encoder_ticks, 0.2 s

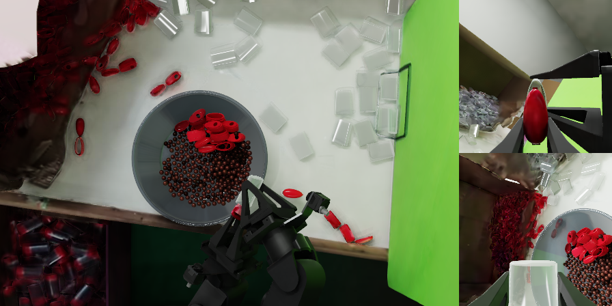R joints -36 -2 19 -104 -40 -57 57, 559 -64 283, 82 39 -42, -10 -62 -78, 37. L joints 23 -2 -45 86 48 14 33, 509 -41 250, 83 -22 52, -51 -68 53, 18. Camera 563 -22 1298, 6 0 -100, -2 -100 0
1635,2028,2269,862,1588,1404,2702,37,2311,2028,1539,3026,2595,2202,2419,18

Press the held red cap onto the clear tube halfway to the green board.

1636,2028,2268,862,1587,1406,2699,31,2321,2034,1539,3019,2597,2202,2418,3
